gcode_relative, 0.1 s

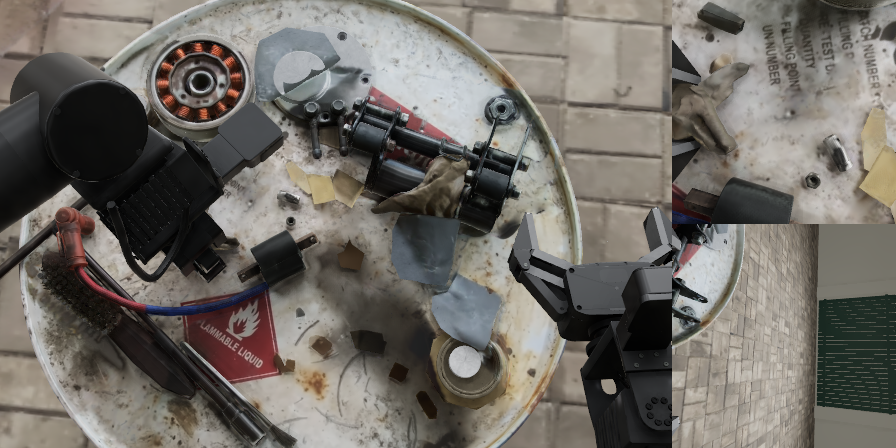R 467 -226 159, 95 15 -27, 15 -99 -2, 107. L 420 148 11, 0 0 -100, -63 -77 0, 41. Camera 211 -27 933, 27 3 -96, 11 -99 0

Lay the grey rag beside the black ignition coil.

T2 G91 G1 X-0.6 Y-0.8 Z5.2 A0.0 B0.0 C0.0 S31.6
